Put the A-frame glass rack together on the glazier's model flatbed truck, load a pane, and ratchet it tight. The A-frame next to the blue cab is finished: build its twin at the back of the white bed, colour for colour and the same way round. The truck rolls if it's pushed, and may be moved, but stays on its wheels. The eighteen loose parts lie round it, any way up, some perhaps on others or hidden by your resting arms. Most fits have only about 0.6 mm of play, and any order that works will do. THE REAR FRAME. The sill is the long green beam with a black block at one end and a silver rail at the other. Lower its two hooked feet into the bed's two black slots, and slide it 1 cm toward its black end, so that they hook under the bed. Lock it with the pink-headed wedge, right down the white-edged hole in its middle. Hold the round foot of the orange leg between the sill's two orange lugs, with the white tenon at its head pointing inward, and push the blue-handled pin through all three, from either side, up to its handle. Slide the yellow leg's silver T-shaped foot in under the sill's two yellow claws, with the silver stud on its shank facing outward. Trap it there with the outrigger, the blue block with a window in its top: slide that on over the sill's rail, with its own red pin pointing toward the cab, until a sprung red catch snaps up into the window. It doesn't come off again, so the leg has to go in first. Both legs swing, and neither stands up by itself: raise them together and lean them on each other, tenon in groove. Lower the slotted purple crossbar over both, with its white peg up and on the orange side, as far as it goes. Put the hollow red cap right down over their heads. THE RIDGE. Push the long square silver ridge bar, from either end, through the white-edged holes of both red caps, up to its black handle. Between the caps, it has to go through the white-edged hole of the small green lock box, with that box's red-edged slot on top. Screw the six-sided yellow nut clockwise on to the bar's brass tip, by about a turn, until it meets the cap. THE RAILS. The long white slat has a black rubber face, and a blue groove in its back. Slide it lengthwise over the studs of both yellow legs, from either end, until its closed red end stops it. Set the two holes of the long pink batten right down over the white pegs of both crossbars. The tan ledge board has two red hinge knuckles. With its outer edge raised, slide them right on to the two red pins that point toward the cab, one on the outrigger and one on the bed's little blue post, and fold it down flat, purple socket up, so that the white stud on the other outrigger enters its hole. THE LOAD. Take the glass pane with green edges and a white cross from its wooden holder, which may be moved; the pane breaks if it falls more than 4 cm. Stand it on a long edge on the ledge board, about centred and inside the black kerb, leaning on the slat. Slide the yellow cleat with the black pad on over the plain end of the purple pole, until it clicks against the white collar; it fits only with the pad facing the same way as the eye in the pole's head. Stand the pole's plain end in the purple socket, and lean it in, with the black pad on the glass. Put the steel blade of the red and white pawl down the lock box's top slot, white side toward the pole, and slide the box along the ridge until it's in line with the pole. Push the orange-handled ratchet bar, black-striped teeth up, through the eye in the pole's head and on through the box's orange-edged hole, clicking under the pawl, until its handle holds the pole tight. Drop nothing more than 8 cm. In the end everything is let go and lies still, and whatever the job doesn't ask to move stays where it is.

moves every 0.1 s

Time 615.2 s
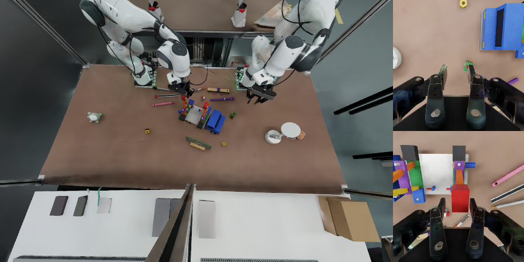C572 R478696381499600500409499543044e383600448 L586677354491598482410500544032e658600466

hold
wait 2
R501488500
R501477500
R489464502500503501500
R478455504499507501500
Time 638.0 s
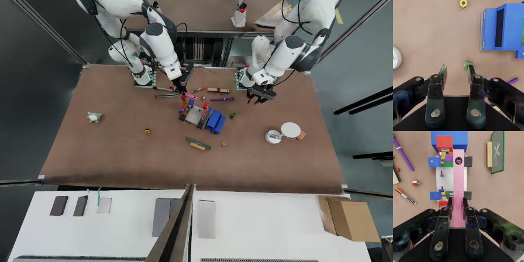C572 R480672367524597489457500410018e378597459 L586677354491598482410500544032e658600466

R519542485
R520544485
R519540486
R519543486
R520545485
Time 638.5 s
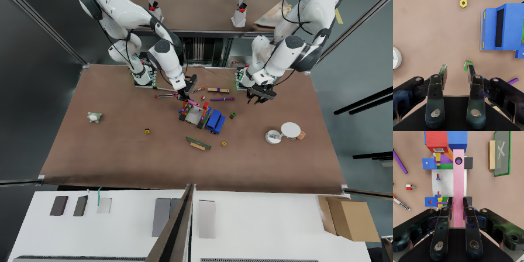C572 R483685364524597489456500410018e383599454 L586677354491598482410500544032e658600466

R519541486
R520543486
R521545485
R520541486
R520542487
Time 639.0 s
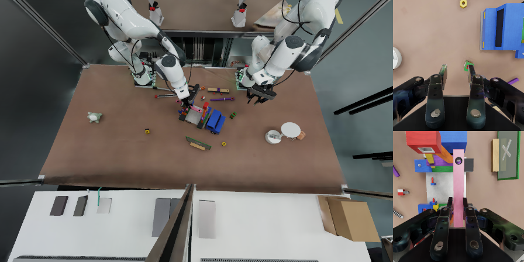C572 R488701360523597489456500410018e390602448 L586677354491598482410500544032e658600466

R520539487
R520535488
R519530488
R518521489
R516517491
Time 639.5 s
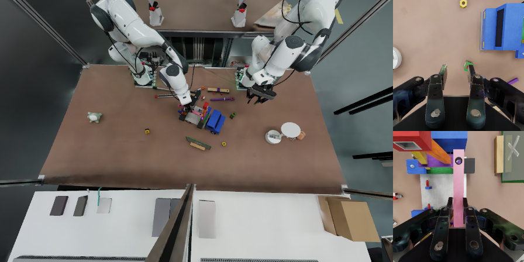C572 R490712359523597489456500410018e395606443 L586677354491598482410500544032e658600466

R516515493
R515515495
R514513495
R514513495
R513514496
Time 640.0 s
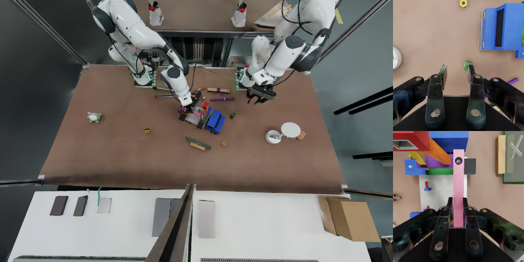C572 R491715359523597489456500410018e396607442 L586677354491598482410500544032e658600466

R513515496
R513516497
R512515497
R511512497
R511510497
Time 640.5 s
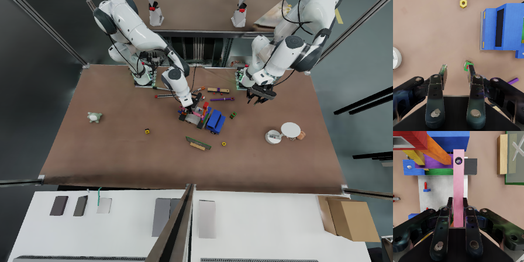C572 R491718359523597489456500410018e397608441 L586677354491598482410500544032e658600466

R510508497
R510507497
R510507497
R510506497
R509505496
R507502496
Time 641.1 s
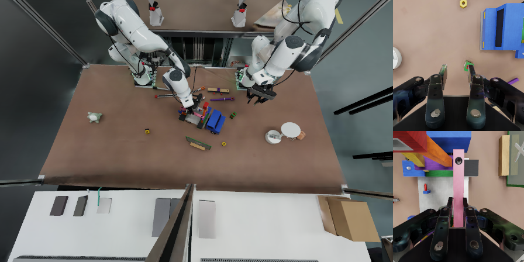C572 R493720358524597489457500410018e398609440 L586677354491598482410500544032e658600466

R505500497
R502499499
R500498501
R498498502
R497499502
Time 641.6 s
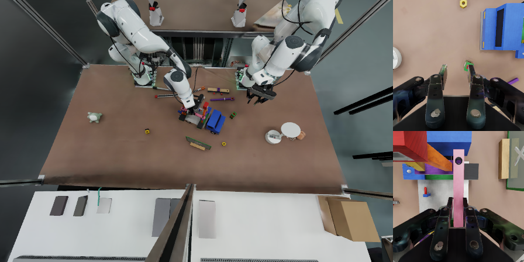C572 R495720357524596489457500410018e399610440 L586677354491598482410500544032e658600466

R497499501
R497499501
R497499501
R497499501
R497499502
R498499502
R498499502
R498499502
R498498502
R498498501
R498498501
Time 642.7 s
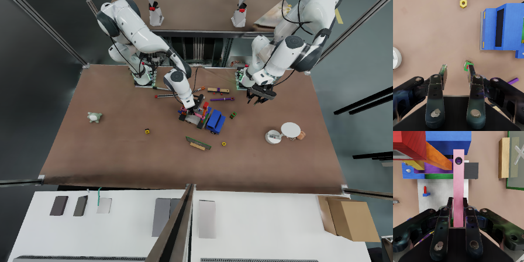C572 R494720357524597489457500410018e399610440 L586677354491598482410500544032e658600466

R499498501
R498500502
R498503502500500499490
R498503502
R498504502
R498503502
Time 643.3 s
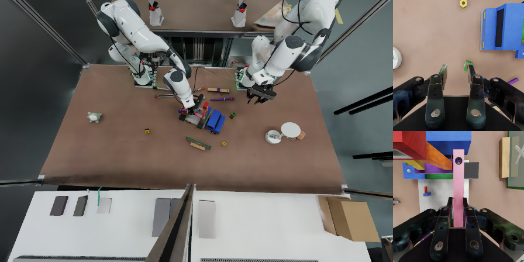C572 R494720358524597490457501410018e399609440 L586677354491598482410500544032e658600466

R498503501
R498503501
R498502501
R498502501
hold
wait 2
